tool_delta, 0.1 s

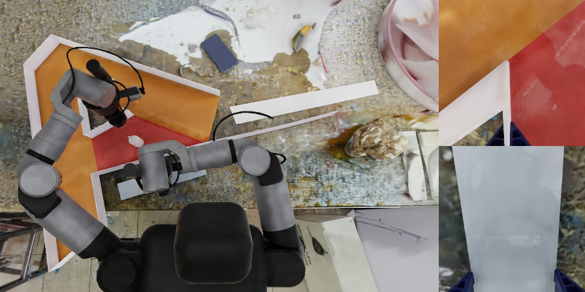R -163 1037 74, 0 100 0, 29 0 -96, 60. L -313 1011 289, 6 100 1, 49 -2 -87, 3. Camera 1068, 4 98 18, 100 -4 0

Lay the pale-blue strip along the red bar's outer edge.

R498500509500500500484 L500500500500500500497
